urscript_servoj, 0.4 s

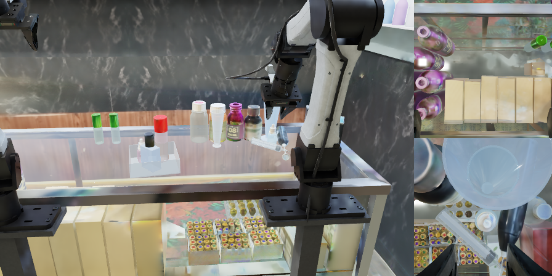R joints -1 82 54 -37 -2 0, 329 -307 103, 42 3 -91, 1 -100 -3, 37. L joints 13 77 99 -85 6 10, 273 356 309, 46 0 -89, 2 -100 1, 98. Camera -561 -50 409, 92 -6 -39, -7 -100 0
servoj([-0.0104, 1.4228, 0.9426, -0.6535, -0.0376, -0.0036]) # right
rq_move(158) # right
servoj([0.2306, 1.3438, 1.7219, -1.4805, 0.1007, 0.1829]) # left
rq_move(0) # left

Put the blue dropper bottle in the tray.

servoj([-0.0046, 1.4467, 0.9295, -0.6120, -0.0168, 0.0064]) # right
rq_move(160) # right
